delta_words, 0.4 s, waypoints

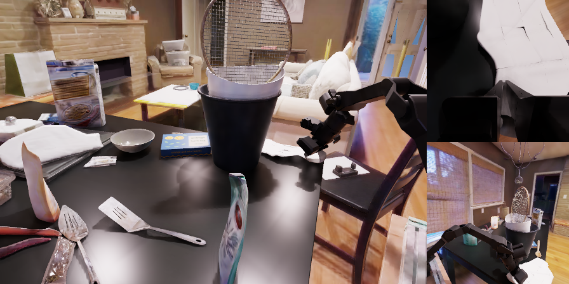R 339 421 851, -32 88 35, 76 2 65, 3. Camera 477, 1 41 91, 100 -2 0

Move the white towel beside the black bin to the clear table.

R right 7 up 29 near 13 tipaway 1 close 3
